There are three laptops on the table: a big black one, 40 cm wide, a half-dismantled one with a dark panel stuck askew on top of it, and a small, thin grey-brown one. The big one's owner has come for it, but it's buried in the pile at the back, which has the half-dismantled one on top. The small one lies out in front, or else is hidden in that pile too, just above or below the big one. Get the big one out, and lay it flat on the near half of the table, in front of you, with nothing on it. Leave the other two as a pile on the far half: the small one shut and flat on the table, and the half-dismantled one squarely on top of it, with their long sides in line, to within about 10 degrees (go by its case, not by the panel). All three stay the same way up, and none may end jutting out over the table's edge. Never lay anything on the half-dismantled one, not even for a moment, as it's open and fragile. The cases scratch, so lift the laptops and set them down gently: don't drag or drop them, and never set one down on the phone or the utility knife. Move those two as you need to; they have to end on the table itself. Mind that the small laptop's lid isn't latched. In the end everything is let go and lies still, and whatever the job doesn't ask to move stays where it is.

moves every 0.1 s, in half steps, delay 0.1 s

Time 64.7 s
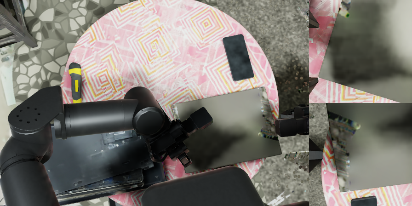C579 R604770291478594525490472595000e649648238 L521770262524596486552475418077e437683263

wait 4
R502532498502502500500 L502530498498502500500
R502558498502504500500 L502558496
R503564492 L501562492498502502500
R502540496 L501540492
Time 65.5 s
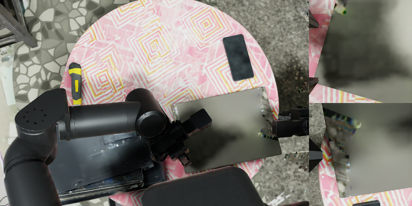C579 R605777291478594527492471595000e648651243 L521778262524596486550475417077e439685263

R500528496 L500526498
R498526498 L500526500
R493520495 L506520501
R489514495 L512512499
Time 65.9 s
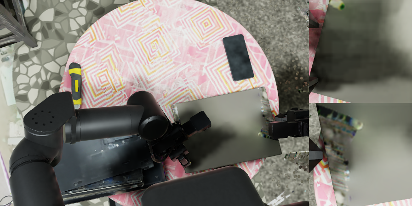C579 R604783291479594527492471595000e646655249 L522784261524596485550475417077e442688262

R482504496500500502500 L516502502498500498500
R480498496 L514498502
R481496494500498504500 L514494504500500496500e503512492
R477496493499498506500 L518492504e501514490
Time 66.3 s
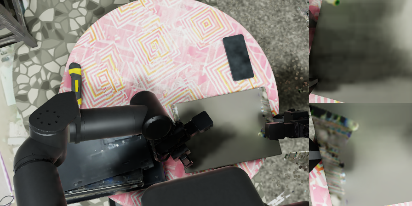C579 R603784290479594527492471595000e645656251 L523785261524596484550474417078e444689262

R471496493499498508500 L522490505
R465494492497496508500 L524488505501498494500
R461492491497494510500 L528486505501498492500
R459492491499494510500 L528486505501498492500
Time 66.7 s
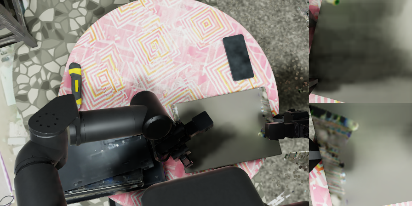C579 R603784290479594527493471595000e645656251 L523785261524596484550474417079e444690261

R461494491499496510500 L528486505501498492500
R461494491497496510500 L526486505501498492500
R461492491497496510500 L526486505501498492500
R461492491497496510500 L526486505501500492500
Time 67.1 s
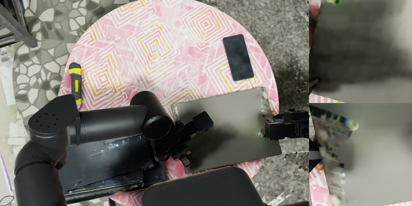C579 R603785290479594527493471595000e645656251 L523785261524596484550474417079e443690261

R461494491499496510500 L526486505503500492500
R461494491499494510500 L525486507503498494500
R461492491497494510500 L525486507501498494500
R461492491497496508500 L526486505501498492500
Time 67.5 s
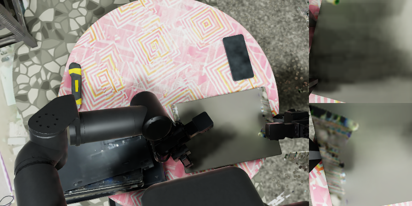C579 R603785290479594527493471595000e645656251 L523785261524596484550474417080e443690261

R461492491499496508500 L526486505501500492500
R461494491499496510500 L526486505501500492500
R447486492498494514500 L536478506507498491500
R432476494498492518500 L547468508511498489500
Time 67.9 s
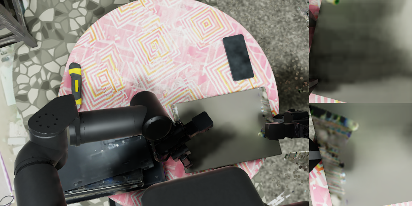C579 R603785290479594527493471595000e646655251 L523785261524596485550475417080e443690261

R432466494498492516500 L546458505507498489500
R432456498500492516500 L545448507502498486500
R431446502502492516500 L543438513501498488500
R431440502500492516500 L542430519503498488500
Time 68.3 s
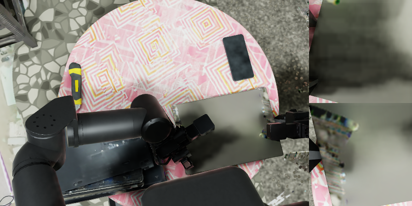C579 R603781289479594526492472596000e647654248 L523782260523596487550477417079e442690261

R431442522500492516500 L542432537504500486500
R429444542502490516500 L542438555503500488500
R424456564504490517500 L541450579503498488500
R423468574502490516500 L544460590504498486500e523478523
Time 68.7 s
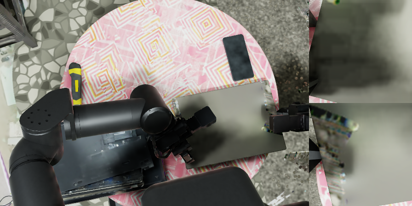C579 R603774295479594526493472596000e648651245 L523775266523596486549476416079e442686263

R419476575500490516500 L541464595506498487500e526478521
R416478577502490516500 L542466591506498487500
R409478574502488514500 L536466587506500487500
R403478571502488514500 L532466584504500486500
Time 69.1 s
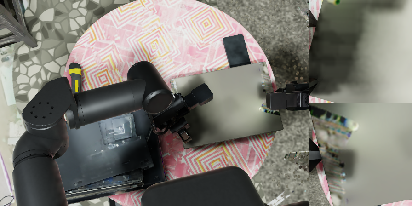C579 R601774311479594526493472596000e645654253 L521774282523596487550477416079e445682267

R396476566500488516500 L527468578504502486500
R392476564500488516500 L526470573504502484500
R386476561502488516500 L522470569506502485500
R382476559502488514500 L520470567506502485500
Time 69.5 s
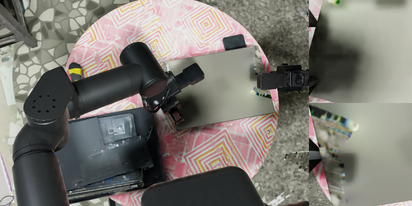C579 R594774324479594526493472596000e639657264 L514774296523596487550477417079e447677270

R377474552502488514500 L517470562504504484500
R369472549502488516500 L511470560504504484500
R364472542502488516500 L506470555506504485500
R357472538502488514500 L500470550506504483500
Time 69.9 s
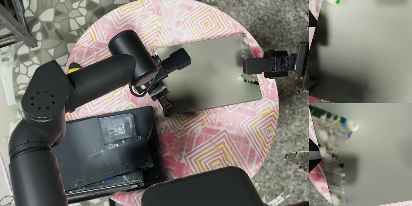C579 R585774335479594526493472596000e632659273 L504774306523596486550477416079e445673272

R349470531500488516500 L493472545504504484500
R346468528500488516500 L489472541504504484500
R342468522502488516500 L488472537506506485500e471492493
R339468515502488516500 L484472532506506485500e467492490
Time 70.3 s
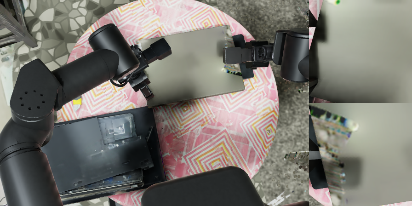C579 R570774341480594526493472596000e623662282 L490774313522597487550477416079e440670271

R342472508502488516500 L489474523504504482500
R345474502500488516500 L491476521504506482500
R360482496500488518500 L506486517504506484500
R374490493500488518500 L522496517504506484500
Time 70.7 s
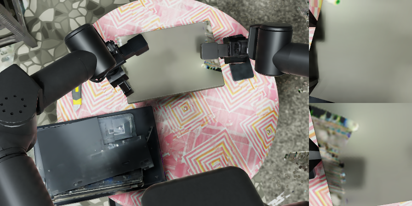C579 R554774345480594527493471596000e614665288 L474775316522597487550477417079e433669268

R399500488500488516500 L549502512504508482500
R409500487500488516500 L559508509504508482500
R417494490500490516500 L568502508504508482500
R416490492500490518500 L570496508502508484500
